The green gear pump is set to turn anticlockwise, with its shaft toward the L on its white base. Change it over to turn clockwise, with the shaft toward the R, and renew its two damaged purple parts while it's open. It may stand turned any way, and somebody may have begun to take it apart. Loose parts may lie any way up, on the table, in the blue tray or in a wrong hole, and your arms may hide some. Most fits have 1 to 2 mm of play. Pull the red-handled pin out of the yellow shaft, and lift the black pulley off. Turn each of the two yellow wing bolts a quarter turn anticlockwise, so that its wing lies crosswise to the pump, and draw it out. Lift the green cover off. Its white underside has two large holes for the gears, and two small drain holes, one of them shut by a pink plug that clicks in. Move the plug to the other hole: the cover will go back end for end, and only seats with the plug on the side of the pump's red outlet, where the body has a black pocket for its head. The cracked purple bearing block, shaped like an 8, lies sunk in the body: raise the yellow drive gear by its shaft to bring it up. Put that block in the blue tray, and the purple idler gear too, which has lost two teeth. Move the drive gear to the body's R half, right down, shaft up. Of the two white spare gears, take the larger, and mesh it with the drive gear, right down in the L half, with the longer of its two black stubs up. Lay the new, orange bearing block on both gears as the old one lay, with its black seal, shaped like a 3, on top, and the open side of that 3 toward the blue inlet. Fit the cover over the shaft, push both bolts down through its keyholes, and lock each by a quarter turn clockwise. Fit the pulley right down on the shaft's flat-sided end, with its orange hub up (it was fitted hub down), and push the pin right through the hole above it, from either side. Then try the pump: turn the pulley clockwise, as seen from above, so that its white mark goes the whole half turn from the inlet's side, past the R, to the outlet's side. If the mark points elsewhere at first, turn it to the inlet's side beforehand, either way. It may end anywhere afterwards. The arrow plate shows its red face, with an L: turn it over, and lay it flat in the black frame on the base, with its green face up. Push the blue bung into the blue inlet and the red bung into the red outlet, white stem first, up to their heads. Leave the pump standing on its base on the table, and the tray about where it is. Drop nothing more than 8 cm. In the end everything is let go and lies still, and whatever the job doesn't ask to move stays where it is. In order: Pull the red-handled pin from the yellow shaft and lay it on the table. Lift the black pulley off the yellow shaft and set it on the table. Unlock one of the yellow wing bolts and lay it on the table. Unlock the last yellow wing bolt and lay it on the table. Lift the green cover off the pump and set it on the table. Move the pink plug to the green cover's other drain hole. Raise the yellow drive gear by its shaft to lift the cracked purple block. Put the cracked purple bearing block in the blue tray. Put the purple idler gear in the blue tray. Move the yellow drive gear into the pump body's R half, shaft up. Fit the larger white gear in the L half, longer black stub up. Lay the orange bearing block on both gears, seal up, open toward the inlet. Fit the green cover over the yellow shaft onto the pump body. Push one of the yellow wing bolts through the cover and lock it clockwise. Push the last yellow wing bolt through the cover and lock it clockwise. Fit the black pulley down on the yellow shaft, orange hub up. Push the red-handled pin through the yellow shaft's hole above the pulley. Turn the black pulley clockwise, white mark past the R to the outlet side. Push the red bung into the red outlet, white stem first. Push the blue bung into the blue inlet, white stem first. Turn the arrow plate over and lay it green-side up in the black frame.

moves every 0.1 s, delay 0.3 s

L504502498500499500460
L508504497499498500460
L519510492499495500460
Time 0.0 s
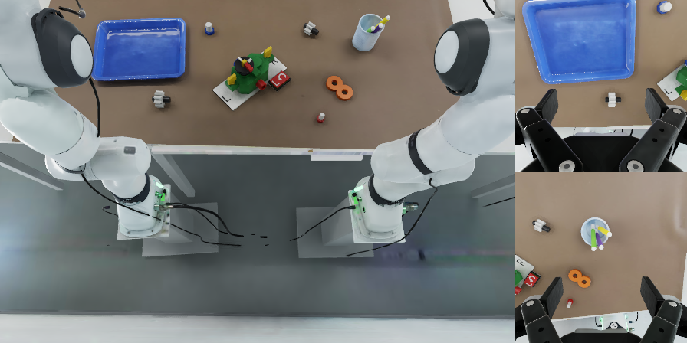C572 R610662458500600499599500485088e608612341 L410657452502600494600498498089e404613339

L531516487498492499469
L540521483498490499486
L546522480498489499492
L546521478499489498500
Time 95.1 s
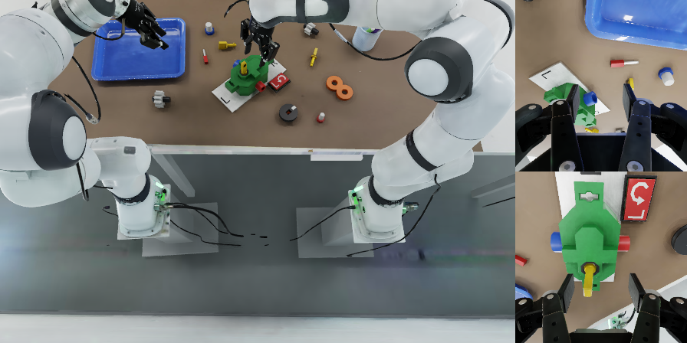C572 R501718416482597482569499428065e592616346 L432705425544589511478499598048e406613302

R484509506 L499498495
R486509506 L499499495
R487507506 L499499495
R488505506 L499499495
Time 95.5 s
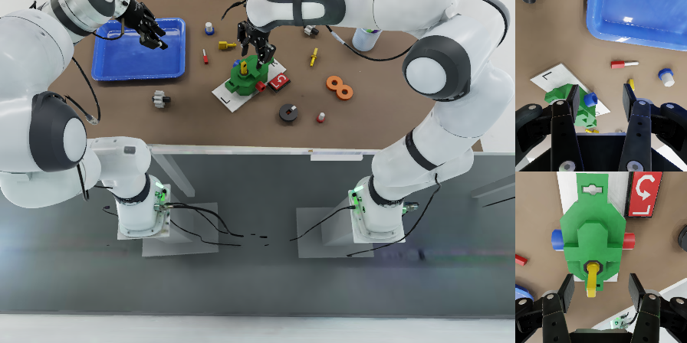C572 R499720416482597482568499427065e591616348 L432705425543590510478499598048e406614302

R488503506 L499499495
R488502506 L499499495
R489502505 L499499495
R491501505 L499499496
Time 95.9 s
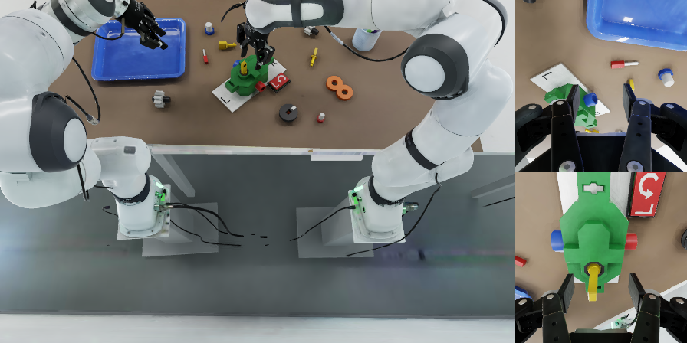C572 R499721416482597482568499427065e591617349 L432705425542590510478499598048e407614302

R491500506 L499500498
R492500506
R492500505
R492500505
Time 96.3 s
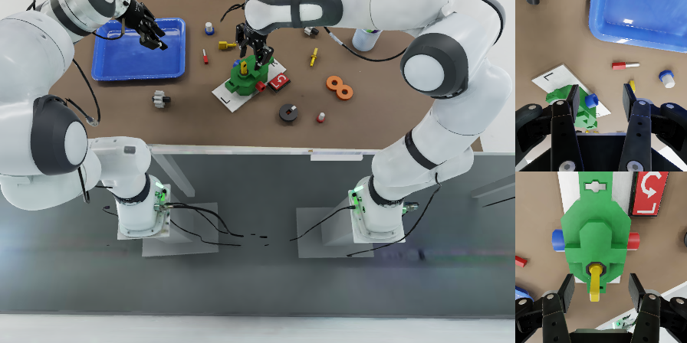C572 R498722416482597482568500427065e591617349 L432704424541591510478499597048e407614301

R492500505
R492500505
R492500505
R492500505
R493501505
R495501504
R498501503
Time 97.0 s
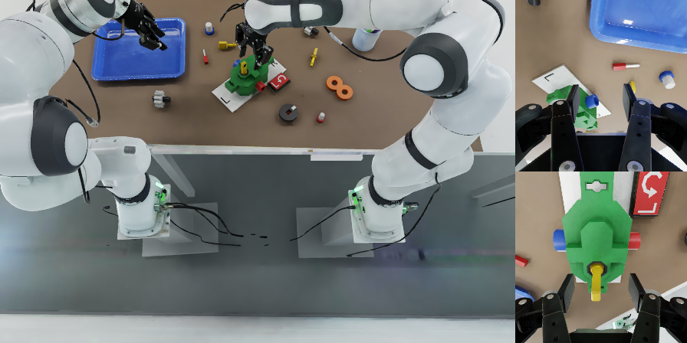C572 R497721417481597483568500426065e590617350 L431704424541591510478499597048e407614300

hold
hold
hold
hold
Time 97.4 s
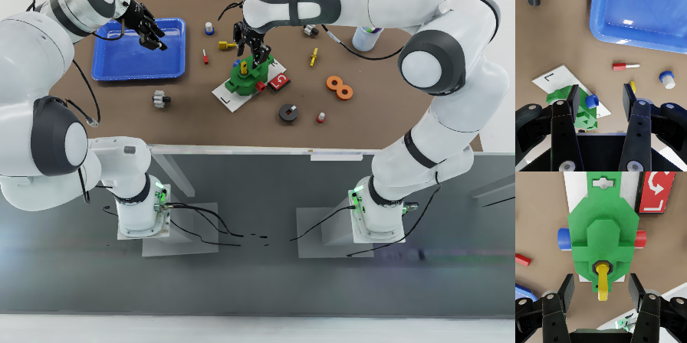C572 R496722417481596482567500426065e590618351 L431704424541591510478499597048e407614300

hold
hold
hold
hold
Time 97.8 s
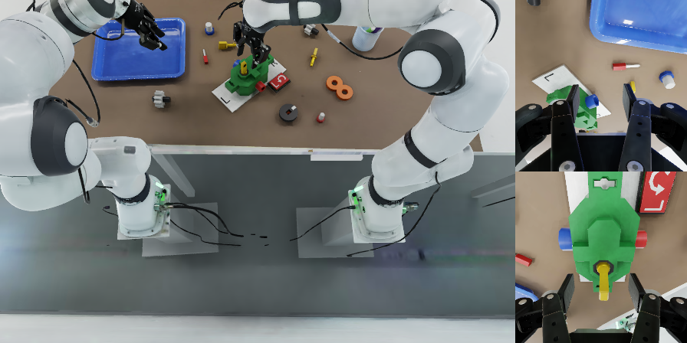C572 R496722418481596482567500426065e590618352 L431704424541591510478499597048e407614300

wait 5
R499502496
R498504494
R496511492500501500500
R495518491
R496518493
R496519494
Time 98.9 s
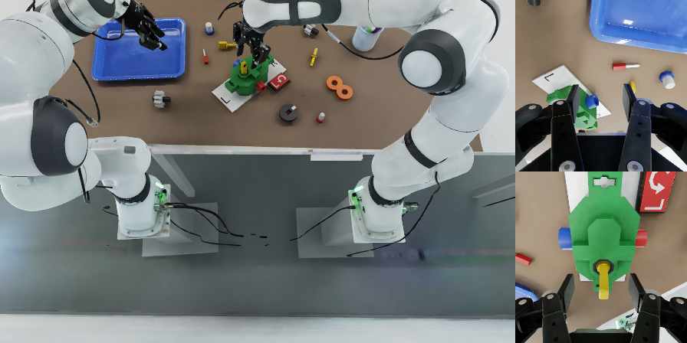C572 R495722417481596482567500426065e590618352 L431704424541591510478499597048e407614300

R496518496
R496516496
R496514496
R497513496
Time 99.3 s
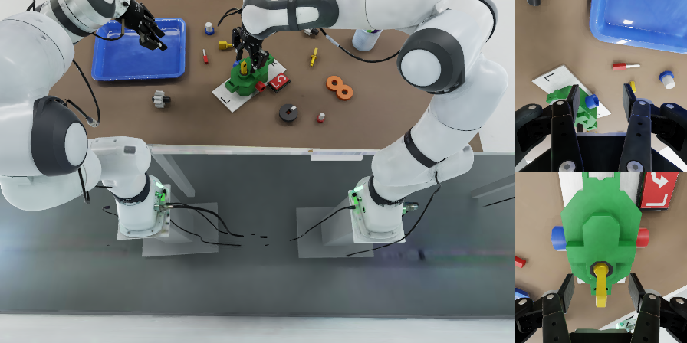C572 R494726415480596482567499426065e590619353 L431704424541591510478499597048e407614300

R497513496
R497512497
R497511497
R497511497
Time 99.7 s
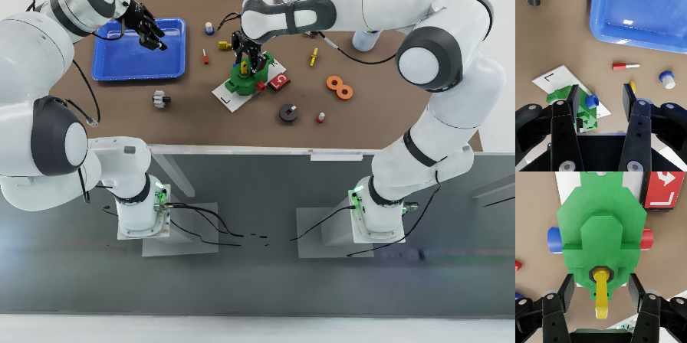C572 R494729415480596482567499426065e589620354 L431704424541591510478499597048e407614300

R498509498
R499507498
R499505498
R499504498
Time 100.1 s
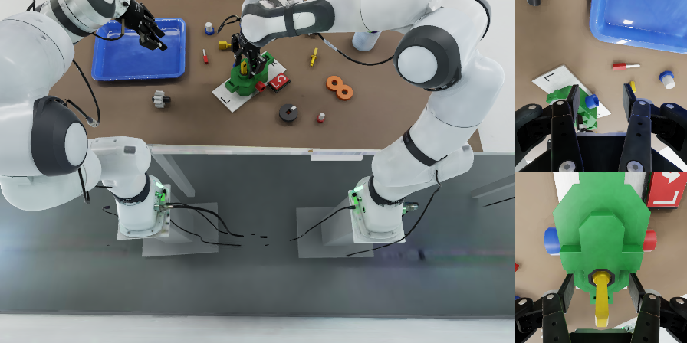C572 R493731414480596481567499426065e589620355 L431704424541591510478499597048e407614300

R499504499
R499504499
R500504499
R501504499
R501504500
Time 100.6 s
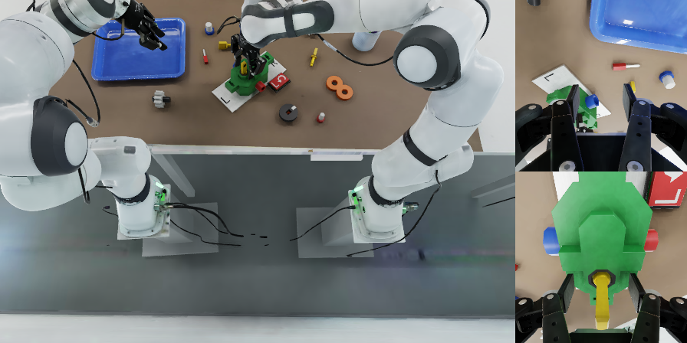C572 R493732414480596482567500426065e589620355 L431704424541591510478499597048e407614300

R501504500
R501503500
R501503500
R501503500
R501503500
R501503500
R501503500
R501502500
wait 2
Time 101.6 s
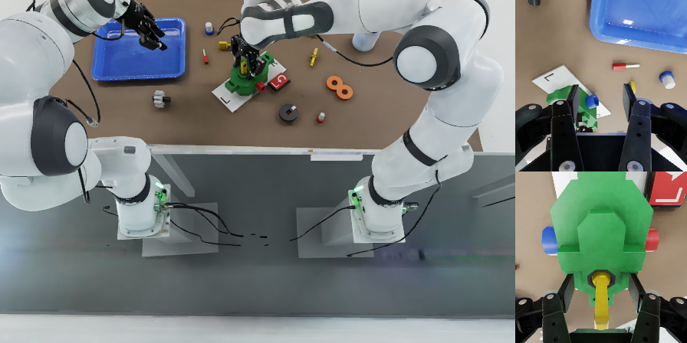C572 R493732414480596482567500426065e589620355 L431704424541591510478499597048e407614300

hold
hold
R500499500500500500460
R500499500500500500460
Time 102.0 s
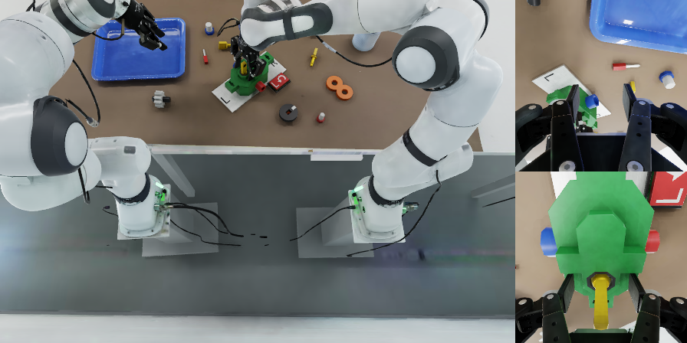C572 R493733414480596482567500426065e588620355 L431704424541591510478499597048e407614300

R500499500500500500460
R500499500500500500460
R500499500500500500460
R500499500500500500460
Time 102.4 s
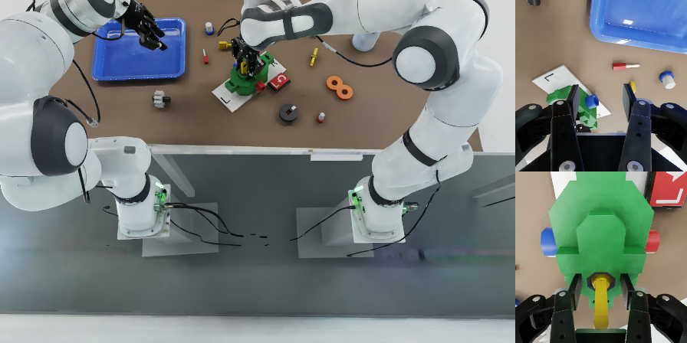C572 R493733414480596482567500425041e588620355 L431704424541591510478499597048e407614300

R500499500500500500460
hold
hold
hold
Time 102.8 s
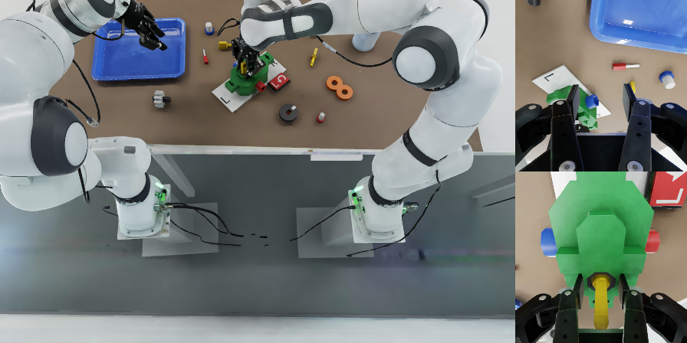C572 R493733414480596482567500425041e588620355 L431704424541591510478499597048e407614300

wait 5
R500496500
R500494500
R500487500
R500481499
R501471499
R501463499
R501457498
R500455498
R500454497497500503490
R500454497497500505490
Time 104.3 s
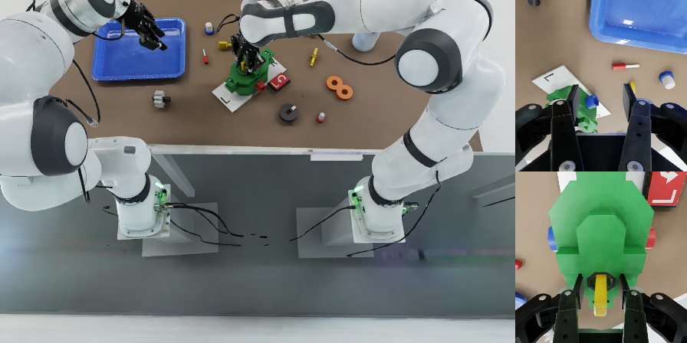C572 R493726415481597484567501426041e589619352 L431704424541591510478499597048e407614300

R502461497497499512490
R504467497497498518490
R508476496498497523490
R511484497499497526490
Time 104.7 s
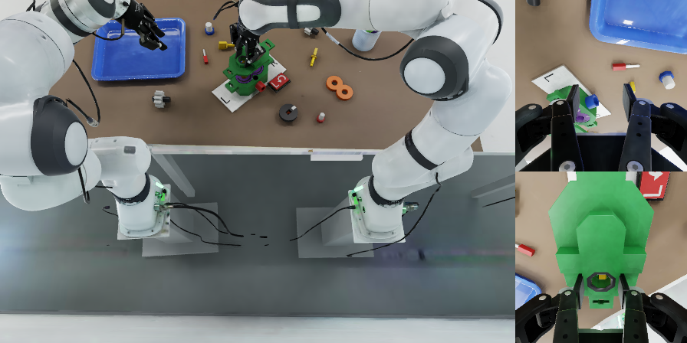C572 R492714415477596484566503425041e591616347 L431704424541591510478499597048e407614300

R512489496501497527490
R512490496502498527490
R511489496502498527490 L503499499499500499488
R510487497503499527490 L506499499498500497488
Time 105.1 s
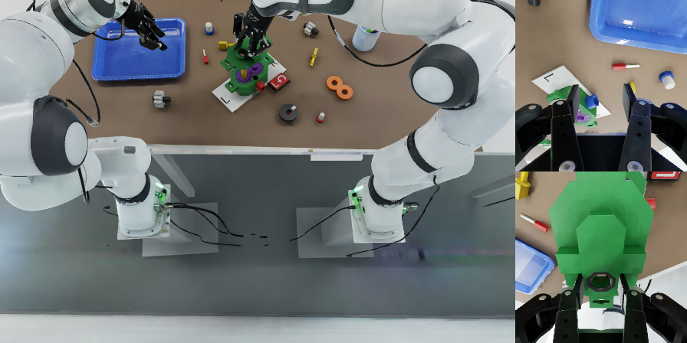C572 R492708414454587479565516426041e594613340 L431704424541591510478499597048e407614300

R509486498503499528490 L514497497495498493489
R508485498502499528490 L523496495492497490500
R508484496502498529490 L535493492489496484500
R507481496501498529490 L543491491487495480500
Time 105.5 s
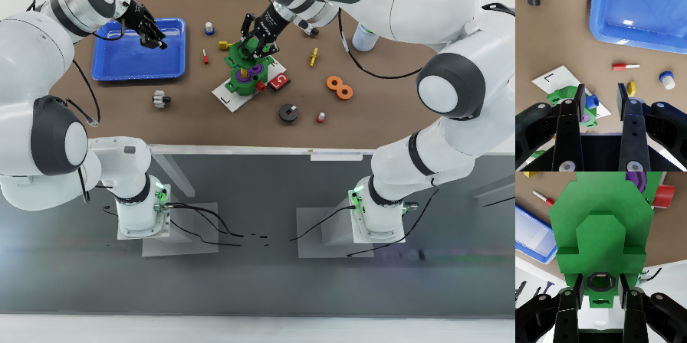C572 R494707414435573479560532426041e596612336 L431705424541591510477500597036e407614301

R506480497501498530490 L548490491485495478500
R506478497501498531490 L549489491484494477500
R505478498502498531490 L549488491484494476500
R504479500502498532490 L548488491484494476500
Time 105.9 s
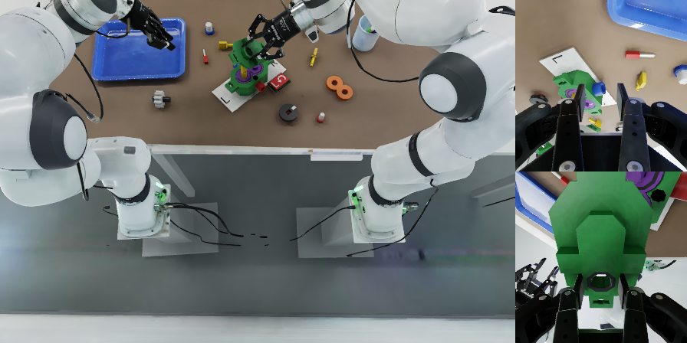C572 R496705413416551479548548427041e597611335 L441704421553585502473514595036e406613304

R503480502501499532490 L548487491484494476500
R502481504501499533490 L548486491484493476500
R502481506501499534490 L548485491484493476500
R502481508501500534490 L547485490484493476500
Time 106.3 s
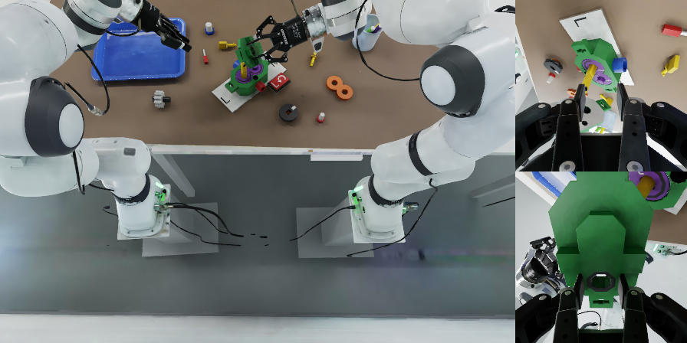C572 R498701411407530477537558428041e599612337 L453703418568573495472532590036e405612309

R503481509500501534490 L545487490484494477500
R503482510500501531490 L541488490486494478500
R503483511501502526490 L532489492489495482500
R502483513501502522490 L526491493492496486500
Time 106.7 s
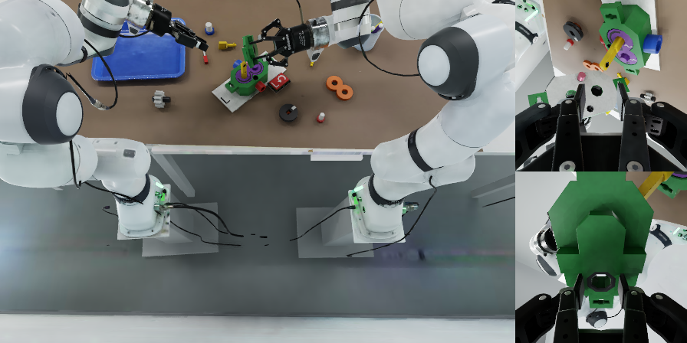C572 R499698409403500474519567428041e600615347 L468700415584554489476554580036e404611315

R500482514502503518490 L522491494494497489500
R500482514502503516490 L520491495495497490500
R500483514502503515490 L518491495496497491500
R500484514502503514490 L516492496497498492500
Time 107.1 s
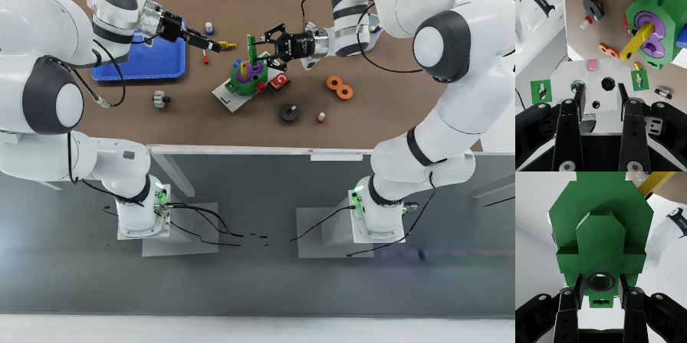C572 R500697409405482473508568427041e602618356 L477700414590542488480565574036e404611319

R501485514502503512490 L514493496498498493500
R501486514501503512490 L513494497499498494500
R501486514501503511490 L513495497499499495500
R501486514501503512490 L514496497500499496500
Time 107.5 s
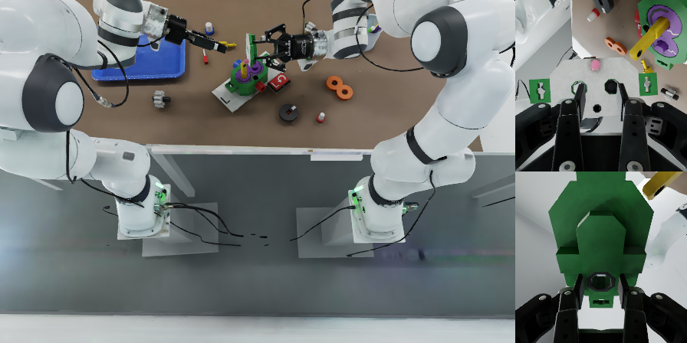C572 R500695409407476473504569427041e602620359 L480699413592538488482568571036e404611320

R501486514502503511490 L512496498500499496500
R501487514502504510490 L510495499501498497500
R501488514502504509490 L507495501501498497500
R501488514502504508490 L506495501501498497500
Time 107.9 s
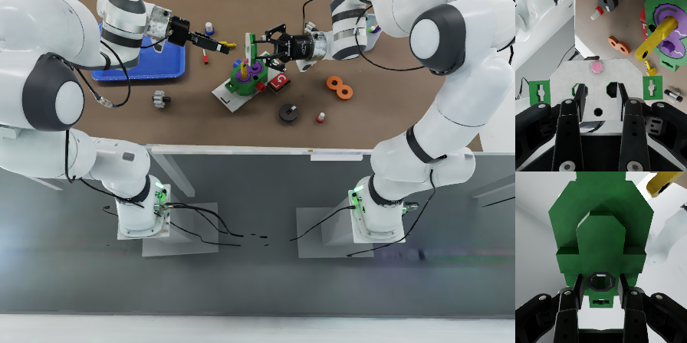C572 R500695408408473472502568427041e602621361 L483700412592536487483569570036e404611321

R501487514502504508490 L506495501501498497500
R501487514501504508490 L506495501501498497500
R501487514501504508490 L506495501501498497500
R501488513501503508490 L506495501501498497500
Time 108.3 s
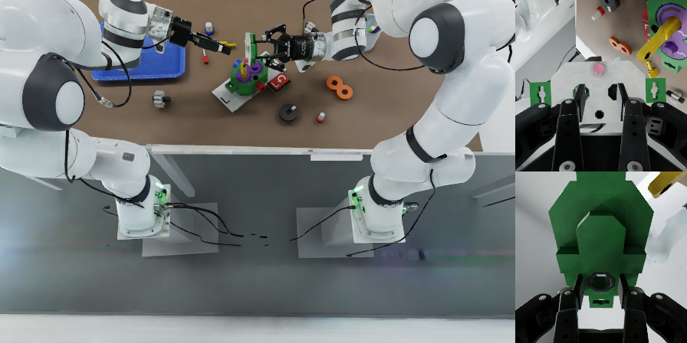C572 R501695409408472473501569427041e602621362 L483700412592536486483569570036e404611321

R501488513501503507490 L506495501501498497500
R501488513502503507490 L504496501501498498500
R501488513502503507490 L502498500
R501488513502503507490
R501488513501503507490
R501489512501503507490 L499498499
